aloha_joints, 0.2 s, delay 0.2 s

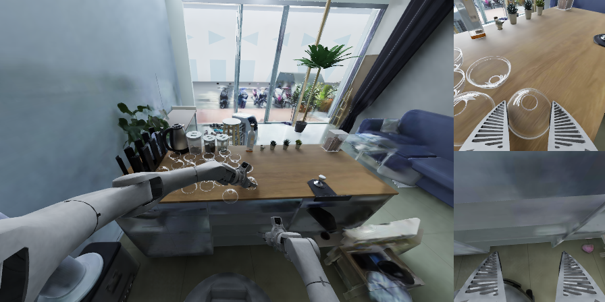R joints -68 1 0 -102 0 -54 -1, 436 -232 -193, 50 -1 -87, -2 -100 0, 119. L joints -4 20 78 -76 -68 34 15, 654 -126 20, 53 -47 -71, -67 -74 0, 85. Base. Camera 50 23 657, 84 1 -55, 2 -100 1
[-0.066, 0.354, 1.355, -1.327, -1.194, 0.600, 0.270, 0.71, -1.187, 0.014, 0.008, -1.782, 0.004, -0.942, -0.019, 0.99, 0.000, 0.000, 0.000]

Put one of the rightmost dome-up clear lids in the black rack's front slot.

[-0.109, 0.406, 1.300, -1.460, -1.281, 0.709, 0.345, 0.71, -1.187, 0.014, 0.008, -1.782, 0.004, -0.942, -0.019, 0.99, 0.000, 0.000, 0.000]
